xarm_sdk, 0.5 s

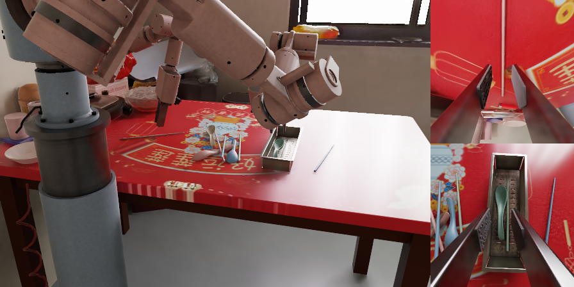R 583 -22 97, 39 38 -84, 72 -70 1, 30. L 335 325 55, -23 6 -97, -20 -98 -1, 28. Camera -105 -867 493, 45 81 -38, 87 -49 0
right.set_servo_cartesian([582.8, -22.5, 96.8, 179.3, -33.1, 46.1])
right.set_gripper_position(310)
left.set_servo_cartesian([335.0, 324.5, 55.1, -179.1, 14.0, -11.5])
left.set_gripper_position(295)

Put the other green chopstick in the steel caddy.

right.set_servo_cartesian([581.3, -21.4, 94.7, 179.3, -32.9, 46.2])
right.set_gripper_position(312)
left.set_servo_cartesian([336.4, 322.5, 92.1, -179.3, 13.9, -11.4])
left.set_gripper_position(307)
